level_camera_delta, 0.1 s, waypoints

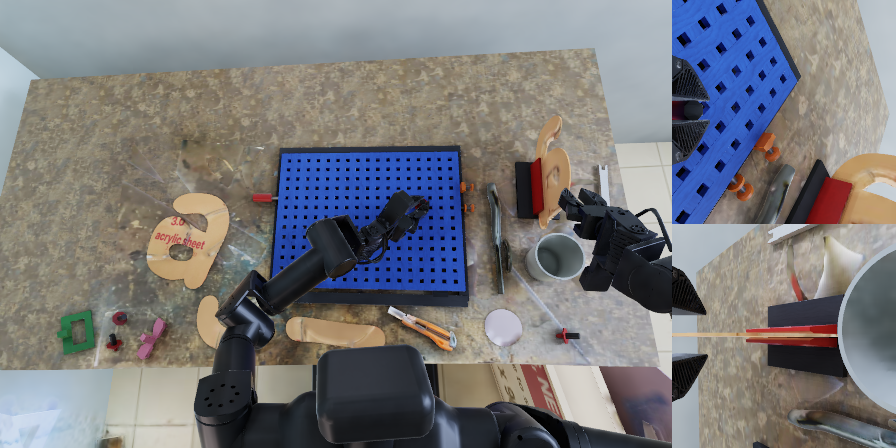R 462 912 325, 6 70 71, -100 0 8, 30. L 136 1059 368, 61 55 56, 68 0 -73, 15. Camera 1127, -9 95 28, 100 9 0

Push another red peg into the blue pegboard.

R499500500500500500499 L498508499498499502485
